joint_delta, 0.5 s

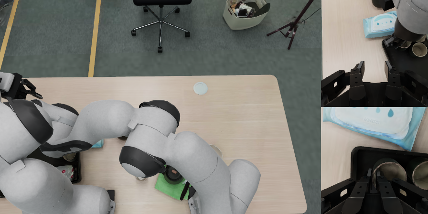R joints 53 46 13 -88 -16 134 104, 315 390 65, 5 2 -100, -97 -25 -5, 6. L joints -3 8 42 -124 -26 108 109, 410 472 208, -4 -47 -88, -98 18 -6, 38. Camera -29 -23 1151, 39 -3 -92, -4 -100 1

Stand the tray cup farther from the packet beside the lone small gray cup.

R483455515486517460479494 L500500500500500500500501
